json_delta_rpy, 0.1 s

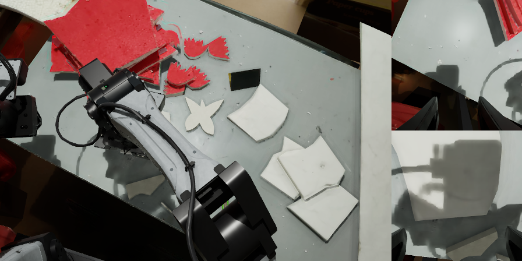R 263 152 49, -1 0 -100, 4 -100 0, 98. L 230 353 138, 29 7 -96, 33 -94 2, 42. Camera 63 -24 800, 34 10 -94, 28 -96 0

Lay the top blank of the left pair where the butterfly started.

{"right": {"position": {"x": -1.8, "y": -25.2, "z": 10.0}, "rotation": {"roll": 0.2, "pitch": -1.4, "yaw": 0.1}, "grip": 1.00}, "left": {"grip": 0.43}}
